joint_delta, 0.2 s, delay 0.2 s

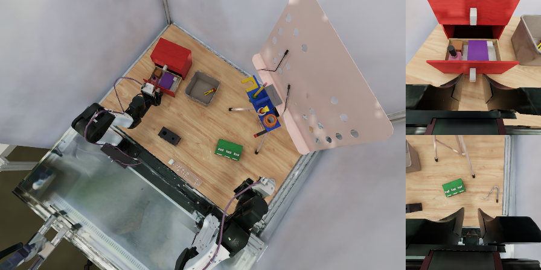R joints -4 53 76 -65 -4 -3, 221 -313 286, 74 1 -67, 1 -100 0, 34. L joints 0 91 13 61 -11 -4, 354 335 48, 94 19 -29, 20 -98 1, 46. Camera 170 -107 1087, 13 8 -99, 60 -80 1

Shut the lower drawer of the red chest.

R500500500500500500499 L500500500500501500455
